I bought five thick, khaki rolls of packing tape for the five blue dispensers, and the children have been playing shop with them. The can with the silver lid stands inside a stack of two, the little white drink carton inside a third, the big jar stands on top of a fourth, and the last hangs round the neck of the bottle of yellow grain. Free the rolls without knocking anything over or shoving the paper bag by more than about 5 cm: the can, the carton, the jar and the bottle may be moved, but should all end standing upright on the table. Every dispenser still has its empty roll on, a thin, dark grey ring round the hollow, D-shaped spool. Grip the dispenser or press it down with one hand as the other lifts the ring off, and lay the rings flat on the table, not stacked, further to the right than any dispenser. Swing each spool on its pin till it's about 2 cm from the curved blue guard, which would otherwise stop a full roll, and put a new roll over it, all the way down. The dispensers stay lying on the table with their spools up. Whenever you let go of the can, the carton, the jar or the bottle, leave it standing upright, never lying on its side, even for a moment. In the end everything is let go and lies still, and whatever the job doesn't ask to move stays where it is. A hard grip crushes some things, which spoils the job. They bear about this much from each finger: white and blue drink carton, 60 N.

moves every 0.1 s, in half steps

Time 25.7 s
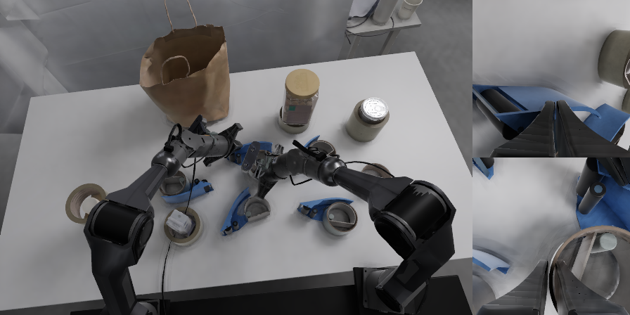C565 R501704330454586521542501591006 L488704353557572540562431537000

R501444508 L497528488494502503500
R501444506 L497528488494502503500
R501442508 L497528488494502503500
R503440508 L497526488494502503500
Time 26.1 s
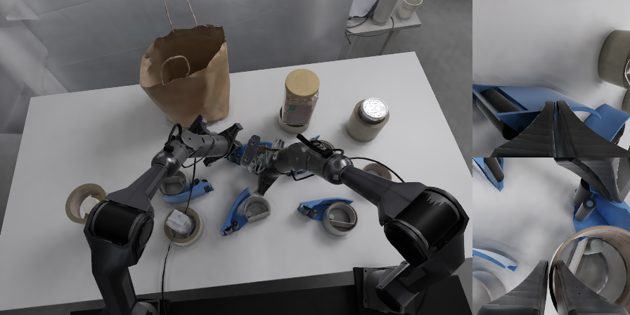C565 R501696330454586521542501591006 L488704353557572540562431537000

R505440509 L497526490494502503500
R507440507 L497526490494502503500
R535452508500502496495 L497526488494502503500
R561464510501504490495 L497528488492502503500
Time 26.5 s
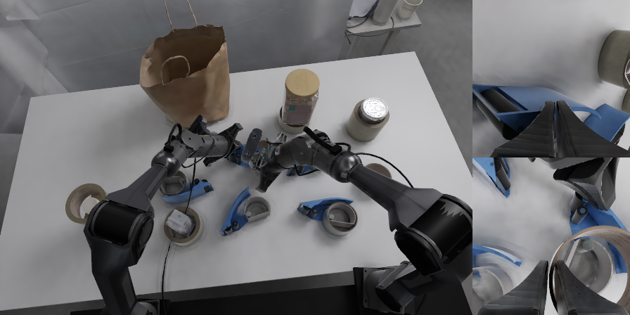C565 R503688330454587521542500591006 L488704353557572540562431537000

R607472527504512482495 L499512492494502503500
R640476539507518477495 L500494498494502503500
R660478560509526475495 L493468495494502503500
R662476572511532475495 L487442490496504501500
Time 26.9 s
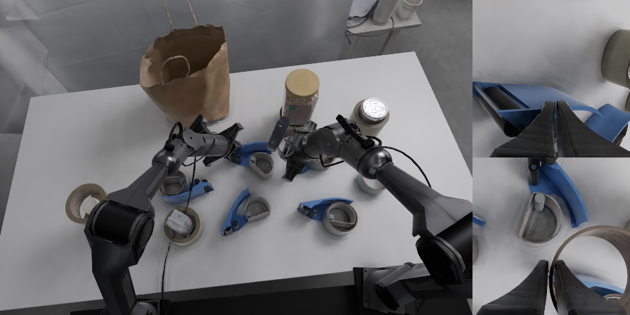C565 R524682336467590529550491586006 L487704351555575537564433539000

R656472590513538479495 L478426485
R651466601514540482495 L473410489
R643458614518542484495 L494414497506504497500
R640460622518544484495 L518430498506508497500
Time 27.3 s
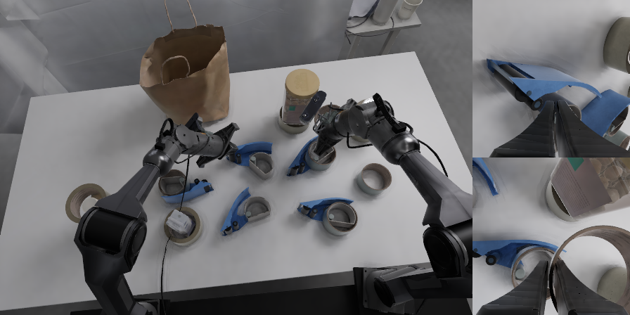C565 R548676351484589542565478572006 L485698347555577532566436540000

R638468626518544486495 L569444494506516497500
R635472627518546488495 L615448486506524497500
R635480629515548492495 L652454478504530497500
R633486631515552496495 L666460474505532495500
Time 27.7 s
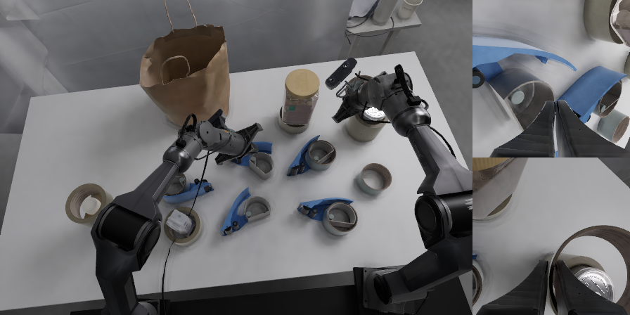C565 R568672371501585552579467552006 L503696344559577524571436530000

R634506627512558503495 L650462476505526495500
R634524623509564511495 L631462480507522493500
R633552613507570521495 L594466493509512493500
R630572603506576531495 L566470502509506493500
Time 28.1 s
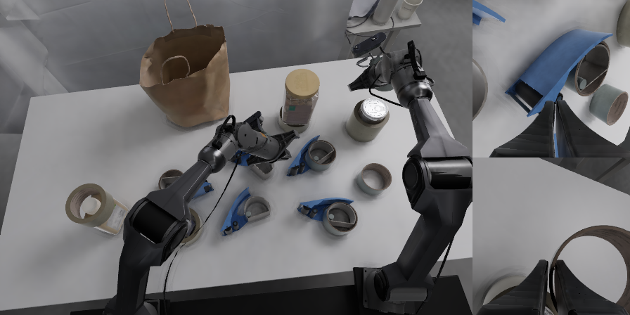C565 R588677391514583554594471519006 L523697339562577516574436521000

R625596582505578539495 L535468508507502493500
R619608567505580545495 L519462512507500493500
R597608546503568541495 L508458513507498493500
R577602532504556537495 L507458511507498493500
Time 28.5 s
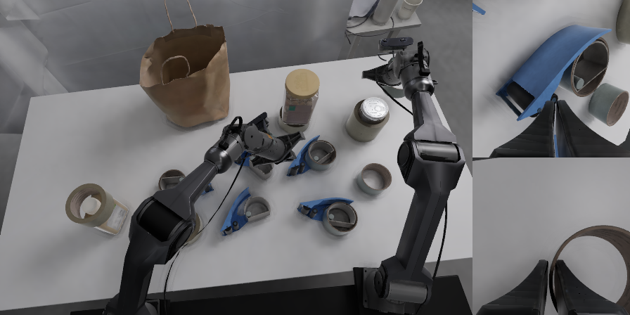C565 R605696400518586548597491479006 L526698339562577515574436520000

R546582518503536525495 L507458511507498493500
R525566513504520515495 L505458511507498493500
R512544514507508507495 L505462509507500495500
R509534511506504503495 L503470506504500497500
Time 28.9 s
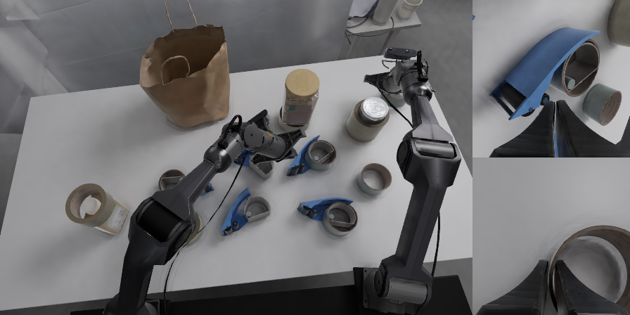C565 R607707401517587546595498468006 L527694340563575517573434519000

R509522507 L501480504
R511514505 L498492502
R512508503
R512506503
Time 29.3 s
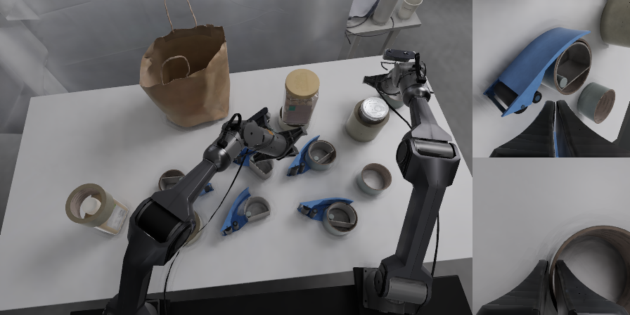C565 R607708401517587546595499468006 L527693340564575518572434518000

R512506503
R512508503
R508506503
R506506503
